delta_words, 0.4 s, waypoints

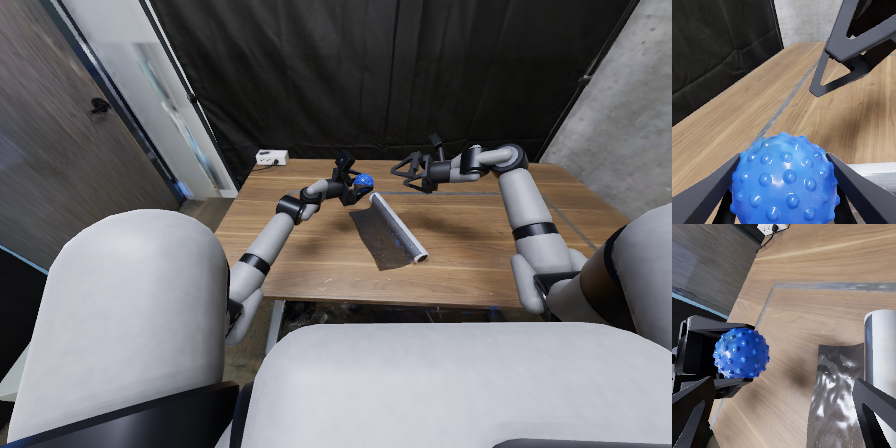R 191 359 538, -76 44 47, 62 69 36, 89. L 88 381 543, 90 12 42, 40 15 -91, 54. Base. Camera 555, 0 72 69, 100 0 0

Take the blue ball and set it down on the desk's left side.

R right 1 down 33 near 7 tipaway 4 cw 2 tipright 19 open 1 L left 79 down 56 tipnear 15 ccw 19 tipleft 10 close 12 B500500500
